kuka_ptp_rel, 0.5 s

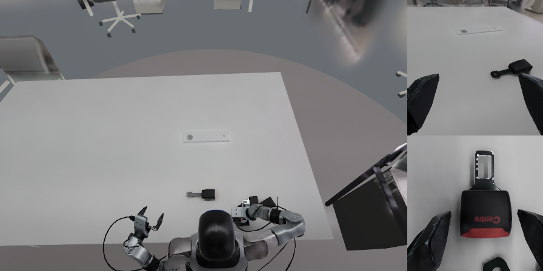R joints -48 -74 83 -26 31 20 23, 174 -119 19, 4 47 -88, 100 -2 4, 70. L joints 16 19 74 -38 -20 47 -84, 166 281 187, 89 -38 -24, -38 -92 6, 82. Camera -91 28 1240, 53 2 -85, -1 -100 -3

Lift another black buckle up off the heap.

R: PTP_REL {A1 -3.15, A2 -5.76, A3 -1.57, A4 -5.17, A5 2.91, A6 1.18, A7 2.80}
R: GRIP(70.9)
